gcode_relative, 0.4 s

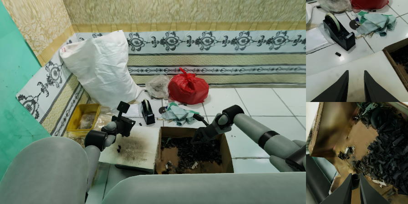R 449 -139 137, -7 65 -76, 41 -67 -61, 10. L 512 164 227, 67 -47 -57, -52 -85 8, 21. Base. Camera 62 60 818, 70 0 -71, -1 -100 -1

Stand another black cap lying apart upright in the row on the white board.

T1 G91 G1 X28.8 Y36.2 Z30.7 A10.7 B4.3 C-10.4 S7.6
T2 G91 G1 X-4.0 Y-27.7 Z17.3 A-4.3 B-12.2 C-1.5 S20.6
